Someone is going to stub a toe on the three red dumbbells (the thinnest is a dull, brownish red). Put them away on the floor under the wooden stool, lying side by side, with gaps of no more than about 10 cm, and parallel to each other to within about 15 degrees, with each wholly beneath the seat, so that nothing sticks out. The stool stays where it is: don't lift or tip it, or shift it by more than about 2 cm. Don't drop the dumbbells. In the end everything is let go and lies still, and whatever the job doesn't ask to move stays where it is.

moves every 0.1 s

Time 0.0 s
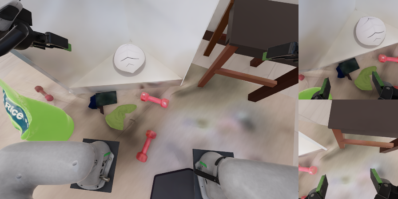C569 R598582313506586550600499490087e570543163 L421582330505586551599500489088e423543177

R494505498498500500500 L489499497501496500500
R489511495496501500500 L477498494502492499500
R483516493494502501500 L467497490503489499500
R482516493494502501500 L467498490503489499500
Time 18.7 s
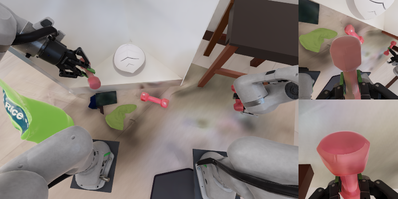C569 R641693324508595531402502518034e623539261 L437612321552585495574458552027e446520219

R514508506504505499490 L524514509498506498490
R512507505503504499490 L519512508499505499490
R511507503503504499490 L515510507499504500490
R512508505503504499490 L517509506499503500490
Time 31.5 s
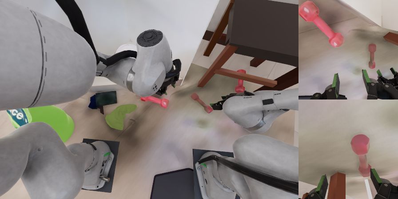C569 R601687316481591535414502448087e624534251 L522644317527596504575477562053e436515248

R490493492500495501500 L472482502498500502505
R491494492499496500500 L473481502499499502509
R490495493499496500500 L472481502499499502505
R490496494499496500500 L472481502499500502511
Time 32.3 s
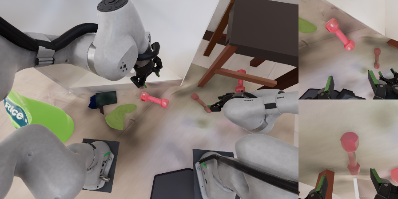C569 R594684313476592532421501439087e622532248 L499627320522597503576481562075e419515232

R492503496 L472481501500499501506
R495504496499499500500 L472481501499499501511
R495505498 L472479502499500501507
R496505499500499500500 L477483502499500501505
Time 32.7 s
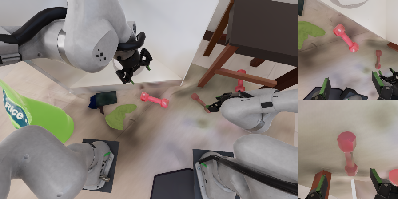C569 R592686314476592531422500437087e621532251 L488618321521598504576481562087e412517223

R497505498 L479484500
R497504497 L481485500
R497504497 L481484501
R497503498 L485488500
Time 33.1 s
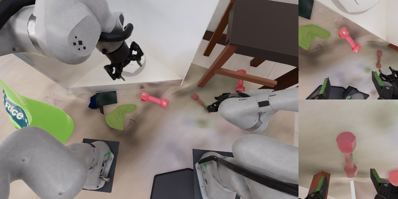C569 R591687314476592531422501437087e622534253 L480612321521598503576482563087e409519217

R499502498 L491494500
R499502498 L492495500
R499502497 L492494500
R498502497 L492494500
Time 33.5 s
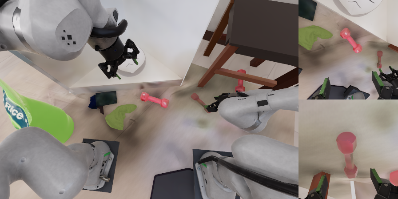C569 R591688314476592531422501437087e622534254 L477609321521598503576482563087e408520215

R498502497 L494496500
R498502497 L495497501
R498502498 L494495501
R499501497 L494495500
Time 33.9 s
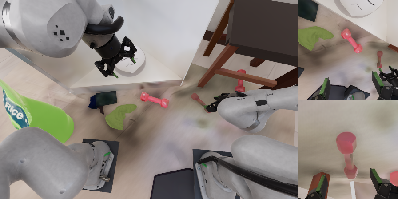C569 R591689314476592531422501437087e622535255 L475607321521598503576482563087e407520214

R499501497 L496498499
R499500497
R499500497
R499500497
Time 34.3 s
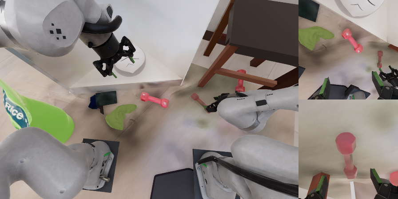C569 R591689314476592531422501437087e622535255 L474607321521598503576482563087e407521213

hold
hold
hold
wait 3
R496508504500499501494
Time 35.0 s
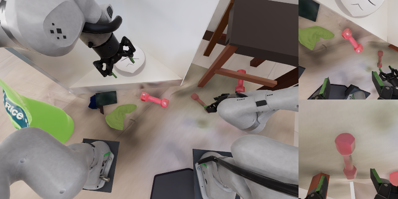C569 R590689314475592531422500437087e623536256 L474607321521598503576482563087e407520214

R492517508500498501494
R490527512500499500478
R490529513500500499483
R493525510500500499474
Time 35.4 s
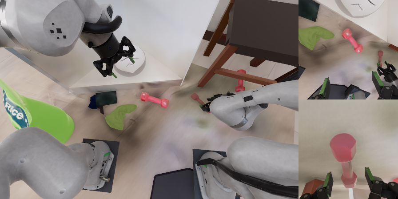C569 R586699317475592530423500436065e625545267 L474607321521598503576482563087e407520214

R496521508500500500484
R499516505500500500488
R497513505
R497507504500500500460
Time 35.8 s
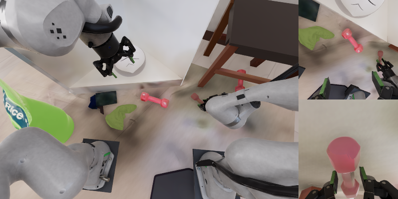C569 R585705319474592530423500436048e627552272 L474607321521598503576482563087e407520214

R499504503500500500460
R501501501500500500460
R500501500500500500463
R499500500500500500472
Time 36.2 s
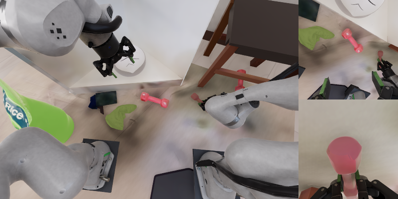C569 R585705320474592530423500436027e626552273 L474607321521598503576482563087e407520214

R499500500500500500473
R499493500500500500473
R500485500500500500473
R501474501500501500490
R504467503501502500490
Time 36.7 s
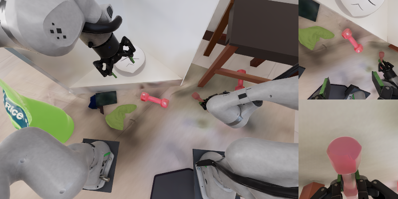C569 R586700320475592530423500437027e625547270 L474607321521598503576482563087e407520214

R506472503501504500490
R508478503501505500490
R504488503501503500490
R501493502
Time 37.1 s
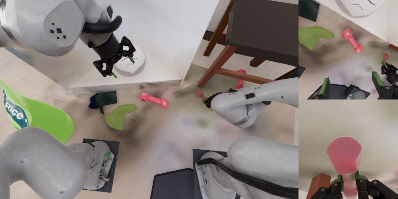C569 R588693320476592532420500440027e622540263 L474607321521598503576482563087e407520214

R499497502
R499497503
R500497503
R500497503
R500497502
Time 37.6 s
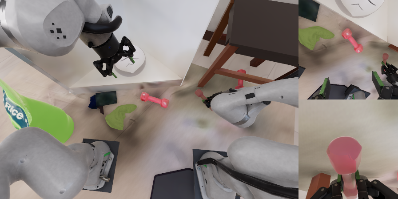C569 R588693321476592532420500440027e622540263 L474607321521598503576482563087e407520214

R500498501
hold
hold
hold
R511498503500503499490
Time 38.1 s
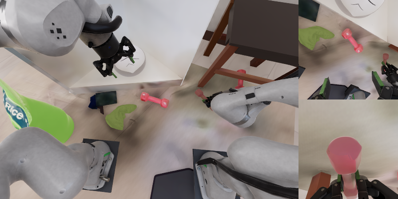C569 R588692321477592532419500441026e622540263 L474607321521598503576482563087e407520214

R522496507500506499490
R531501509499512499490
R530507508499517500490
R526510509500518500490
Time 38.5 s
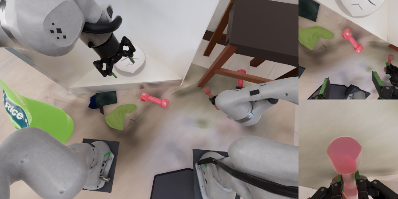C569 R600693324484592536409500458026e623540262 L474607321521598503576482563087e407520214

R526509511500518500490
R530508511499519500490
R533506512500519499490
R531507512500518499490
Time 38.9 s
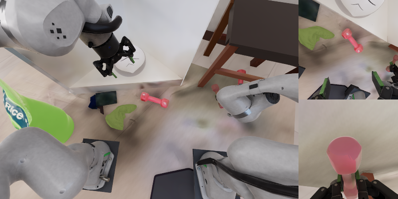C569 R613695328494592539401500486026e625543264 L474607321521598503576482563087e407520214

R530509511500518500490
R529508510500518500490
R527506508500517499490
R522506504499515499490
